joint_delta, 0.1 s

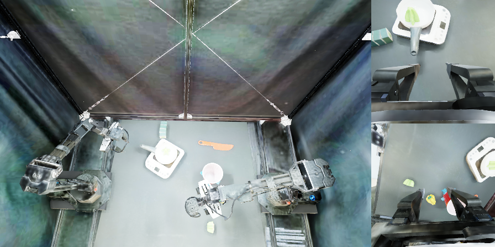R joints 9 -3 19 -3 57 -11, -60 -81 165, -1 28 -96, 92 37 10, 61. L joints 79 -14 45 -42 70 113, 197 299 140, -19 -60 -77, -96 29 1, 44. Camera -203 10 1237, 44 -1 -90, 2 -100 2

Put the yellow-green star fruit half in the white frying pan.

R617476598435421790501 L500500500500500500501
